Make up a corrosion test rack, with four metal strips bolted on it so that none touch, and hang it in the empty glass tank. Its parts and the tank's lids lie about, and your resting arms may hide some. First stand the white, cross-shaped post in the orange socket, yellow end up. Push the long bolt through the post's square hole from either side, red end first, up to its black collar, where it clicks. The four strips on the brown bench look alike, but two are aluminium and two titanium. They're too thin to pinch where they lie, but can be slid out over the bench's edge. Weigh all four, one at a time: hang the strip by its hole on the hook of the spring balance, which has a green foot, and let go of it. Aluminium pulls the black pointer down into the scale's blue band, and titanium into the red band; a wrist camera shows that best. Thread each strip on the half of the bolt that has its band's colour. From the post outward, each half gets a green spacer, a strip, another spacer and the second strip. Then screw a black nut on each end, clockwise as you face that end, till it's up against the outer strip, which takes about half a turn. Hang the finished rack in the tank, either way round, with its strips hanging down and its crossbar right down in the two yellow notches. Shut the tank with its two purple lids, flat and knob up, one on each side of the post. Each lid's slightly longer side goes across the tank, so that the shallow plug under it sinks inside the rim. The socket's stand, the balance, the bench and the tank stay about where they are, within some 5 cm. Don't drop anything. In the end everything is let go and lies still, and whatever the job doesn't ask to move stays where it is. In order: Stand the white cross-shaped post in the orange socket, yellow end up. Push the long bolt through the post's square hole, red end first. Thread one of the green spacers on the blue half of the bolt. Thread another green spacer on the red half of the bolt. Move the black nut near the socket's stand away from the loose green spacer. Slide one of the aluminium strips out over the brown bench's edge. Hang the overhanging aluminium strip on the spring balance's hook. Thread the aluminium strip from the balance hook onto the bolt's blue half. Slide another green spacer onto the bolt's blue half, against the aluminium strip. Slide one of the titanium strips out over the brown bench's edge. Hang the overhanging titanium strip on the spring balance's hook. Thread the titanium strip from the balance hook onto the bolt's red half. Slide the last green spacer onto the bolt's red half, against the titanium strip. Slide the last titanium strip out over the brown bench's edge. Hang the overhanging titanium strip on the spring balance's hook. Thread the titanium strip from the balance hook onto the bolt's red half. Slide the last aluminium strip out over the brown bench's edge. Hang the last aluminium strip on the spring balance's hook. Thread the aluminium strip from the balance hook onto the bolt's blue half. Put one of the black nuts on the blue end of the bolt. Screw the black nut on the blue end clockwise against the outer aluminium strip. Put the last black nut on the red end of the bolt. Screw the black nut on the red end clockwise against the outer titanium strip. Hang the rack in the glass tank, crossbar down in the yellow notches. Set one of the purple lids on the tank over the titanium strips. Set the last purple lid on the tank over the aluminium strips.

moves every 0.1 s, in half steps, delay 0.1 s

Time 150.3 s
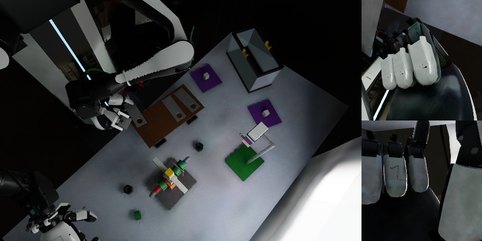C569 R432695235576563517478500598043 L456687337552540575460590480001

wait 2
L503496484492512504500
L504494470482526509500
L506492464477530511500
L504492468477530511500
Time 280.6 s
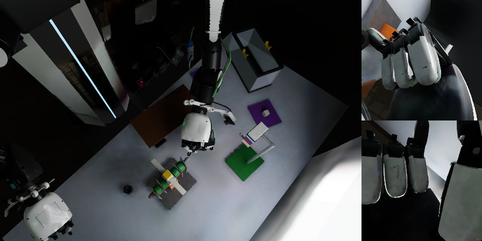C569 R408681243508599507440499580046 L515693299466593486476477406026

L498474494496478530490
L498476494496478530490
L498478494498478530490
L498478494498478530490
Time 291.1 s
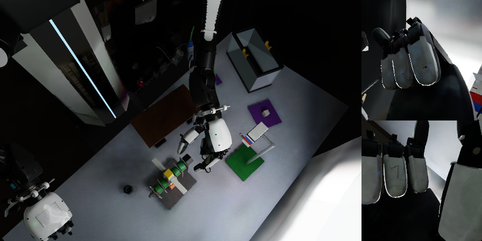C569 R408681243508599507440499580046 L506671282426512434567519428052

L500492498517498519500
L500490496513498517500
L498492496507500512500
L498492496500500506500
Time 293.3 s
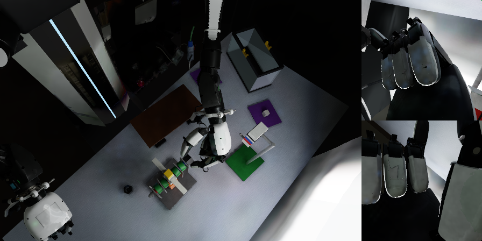C569 R408681243508599507440499580046 L506670282425506435563534430027

L500500500500500500492
L496500500494500496490
L494500500487500491490
L494504500481500481490
L490502501477502477490
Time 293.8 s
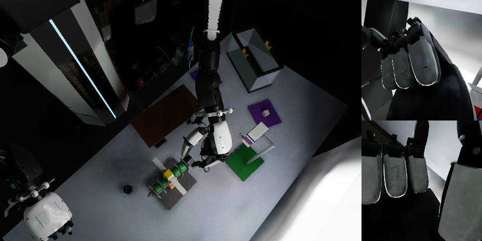C569 R408681243508599507440499580046 L507670281426505433566524429027

L490502501472502472490
L492502500466500468490
L490502501464500466490
L490502501464500468490
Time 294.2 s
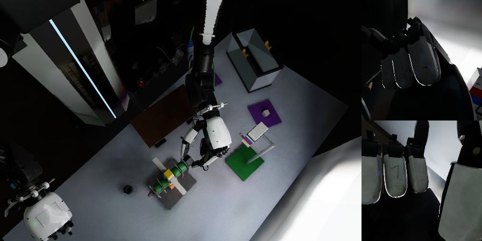C569 R408681243508599507440499580046 L506670281427507432567493427027

L492502500462500468490
L494504498460500466490
L494504498458500464490
L494504496458500464490
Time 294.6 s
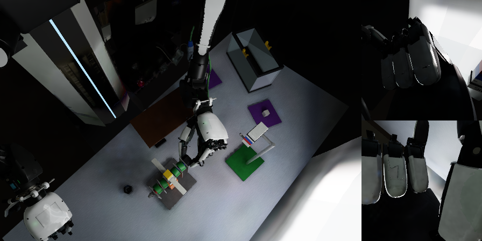C569 R408681243508599507440499580046 L505670282428506431561457433027

L494504496458500464490
L496504496458500464490
L496504496475500481536
L496504496492500496536
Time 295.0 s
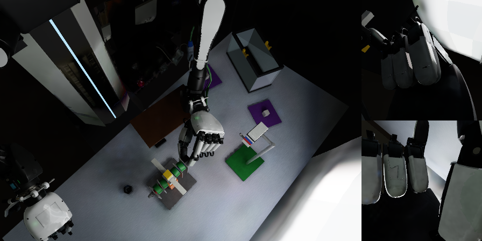C569 R408681243508599507440499580046 L505670281429504429548430447030

L496502498498500500526
L500500500500500498515
L500498500500500500510
L500498500500500500507
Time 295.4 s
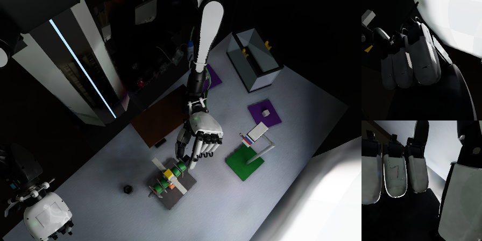C569 R408681243508599507440499580046 L504670281429504430548430448051

L500498500500500500506
L500500500500500500505
L502500500500500500505
L506498502500498500505
L512498503500496500505
L514498503
L510500503525498523500
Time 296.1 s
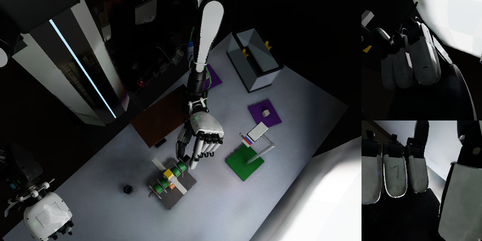C569 R408681243508599507440499580046 L505670281430504429549430448052

L504502502551500547500
L500494502559502553500
L500486504557502551500
L502488506553502547500
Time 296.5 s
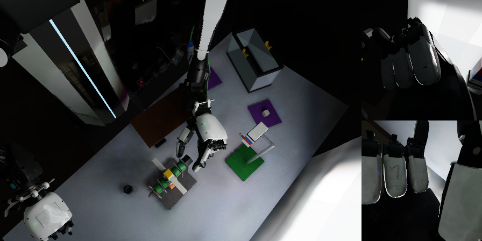C569 R408681243508599507440499580046 L506672281429506430566474430052

L502488506551502545500
L502490504547502543500
L500490502542502542500
L500492500534502532500
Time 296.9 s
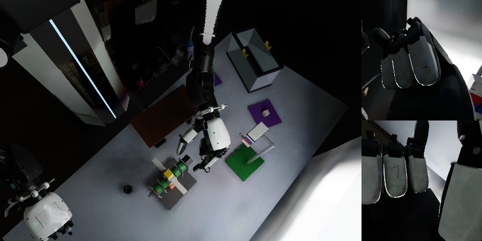C569 R408681243508599507440499580046 L506672282426508433567520428052

L500488498524502527500
L504488496511500515500
L506490496502498506500
L504496498
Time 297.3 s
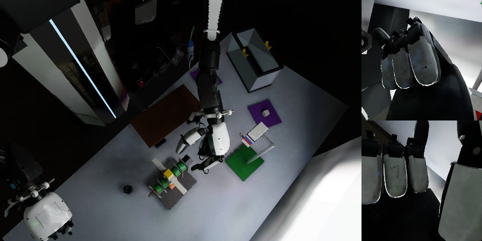C569 R408681243508599507440499580046 L505671282425507435563535431052

hold
hold
hold
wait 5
L500502500498500500476
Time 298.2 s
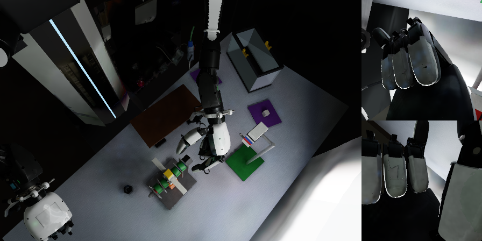C569 R408681243508599507440499580046 L506670282425507434563535431052

L498502498498500500476
L500504500500500498469
L500502500500500500479
L500502500500500502489
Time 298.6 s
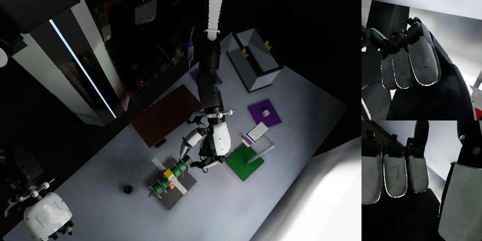C569 R408681243508599507440499580046 L506670281425506434564534431028

L498502500500500502492
L500502500500500500492
L500502500500500500492
L496502500494500494490
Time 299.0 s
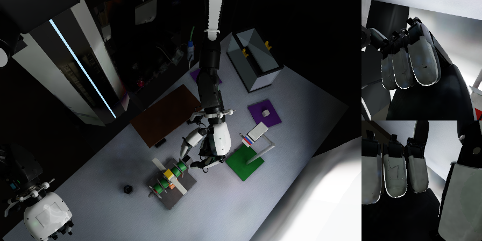C569 R408681243508599507440499580046 L506670281425506434564534431027

L492502500489502489490
L492502500481502481490
L490502501475502479490
L490504501470502472490
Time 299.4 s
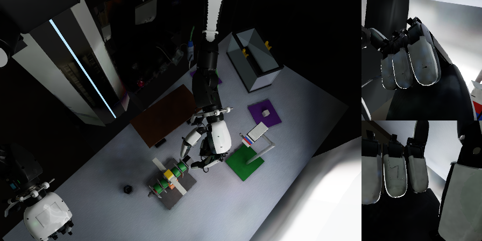C569 R408681243508599507440499580046 L506670281426505433566518427027

L490504501466500468490
L490502499464500468490
L490504499464500468490
L490502499462500468490
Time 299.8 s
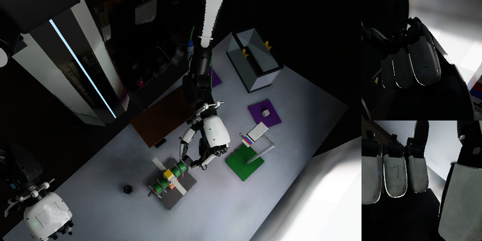C569 R408681243508599507440499580046 L505670281427507432567488427027

L492504498460500466490
L492504498458500466490
L492504496458500466490
L494504496458500464490
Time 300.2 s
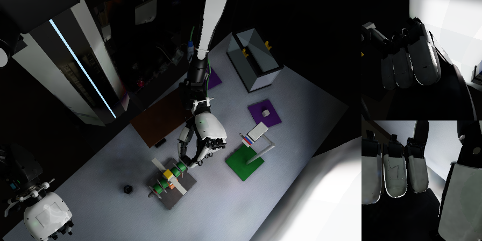C569 R408681243508599507440499580046 L505670281428506431559453435027

L494504496458500464490
L494504496475500481535
L494504498492500496535
L496500498498500500525
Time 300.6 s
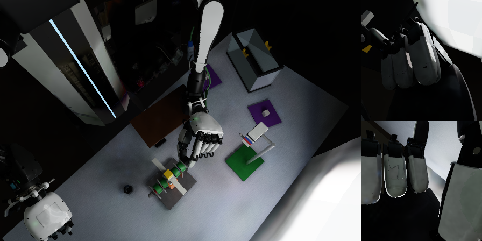C569 R408681243508599507440499580046 L504670281429504429549430448036

L498500500498500500515
L498500500500500500510
L498500500500500500507
L500498500500500500506
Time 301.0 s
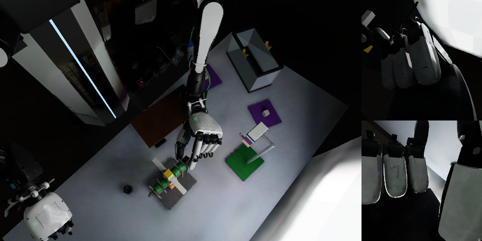C569 R408681243508599507440499580046 L504670281430504429548430448051

L500500500500500500505
L500500500500500500505
L506498502500500500505
L512498503500498500505
L512500503500496500505
L508500502525498523505
L504500502551500547500
L500492502559502553500
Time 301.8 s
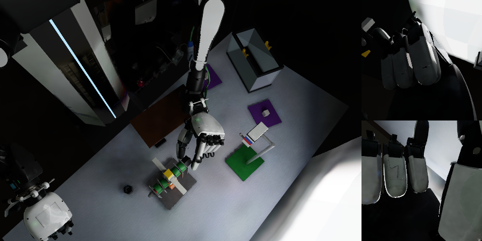C569 R408681243508599507440499580046 L505673281430505429559449438052

L502484504555502551500
L504486506553502549500
L502490506551502545500
L502490504546502541500
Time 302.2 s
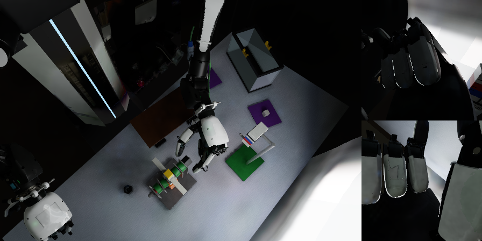C569 R408681243508599507440499580046 L506672281428507431569498427052

L502488502542504540500
L500488500532502534500
L502488498524500527500
L504490498513500515500
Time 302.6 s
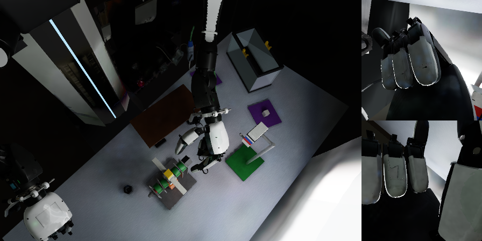C569 R408681243508599507440499580046 L505672282425508434564532430052

L504490496502500508500
L504496498
L504498498
L502496498
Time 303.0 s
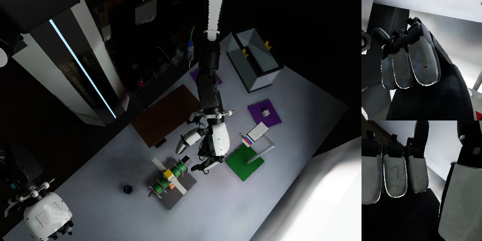C569 R408681243508599507440499580046 L505671282425507435563535431052

L502496498
hold
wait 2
L500498498
L500498496500502498500
